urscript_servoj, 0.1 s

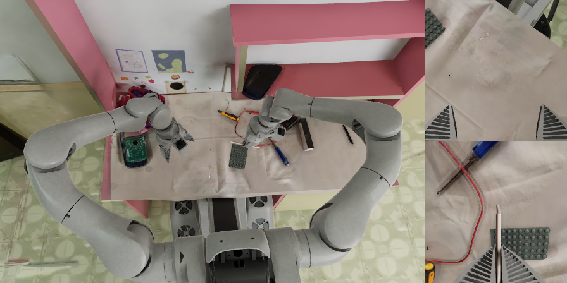R joints 16 -48 -117 -112 -107 55 -15, 461 -118 57, 7 22 -97, -95 31 0, 5. L joints -34 50 136 -115 -11 -1 -56, 437 154 109, 0 -10 -99, -57 82 -9, 119. Camera -42 41 1258, 40 -2 -92, -9 -100 -2
servoj([0.2710, -0.8460, -2.0457, -1.9583, -1.8712, 0.9560, -0.2691]) # right
rq_move(244) # right
servoj([-0.5867, 0.8662, 2.3823, -2.0033, -0.1839, -0.0180, -0.9801]) # left
rq_move(2) # left

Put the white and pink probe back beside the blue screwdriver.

servoj([0.2598, -0.8518, -2.0346, -1.9242, -1.8330, 0.9723, -0.2347]) # right
rq_move(254) # right
